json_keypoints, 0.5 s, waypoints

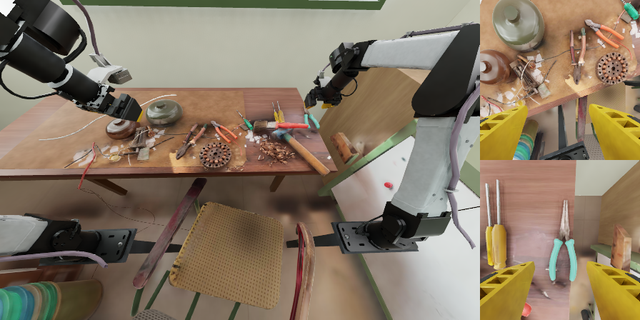R 523 -379 83, 35 3 -94, 4 -100 -1, 69. L 312 315 206, 33 -15 -93, -33 -94 3, 84. Camera -22 -3 459, 56 -3 -83, -3 -100 1
{"right": {"points": [481.7, -381.9, 195.9, 521.7, -334.1, 84.0, 525.2, -423.3, 82.8]}, "left": {"points": [272.5, 332.5, 317.9, 294.8, 265.4, 207.8, 329.6, 363.8, 204.3]}}

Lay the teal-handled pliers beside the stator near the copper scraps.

{"right": {"points": [494.0, -379.1, 175.0, 536.1, -334.5, 62.6, 536.5, -424.1, 62.9]}, "left": {"points": [272.5, 332.4, 317.9, 294.8, 265.1, 207.7, 329.7, 364.1, 204.4]}}
